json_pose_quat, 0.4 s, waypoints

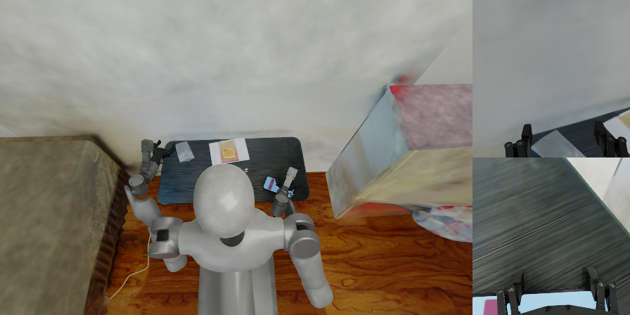R 345 -275 16, 71 -31 -63, -39 -92 0, 70. L 461 324 226, 93 -25 -26, -26 -97 3, 70. Camera -146 -24 1228, 47 1 -88, -1 -100 -2
{"right": {"position": [0.345, -0.275, 0.016], "rotation": [0.087, 0.885, -0.181, 0.419], "gripper": 0.070}, "left": {"position": [0.461, 0.324, 0.226], "rotation": [0.089, 0.787, -0.094, 0.603], "gripper": 0.070}}

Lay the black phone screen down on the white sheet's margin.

{"right": {"position": [0.296, -0.257, 0.013], "rotation": [0.134, 0.859, -0.289, 0.400]}}
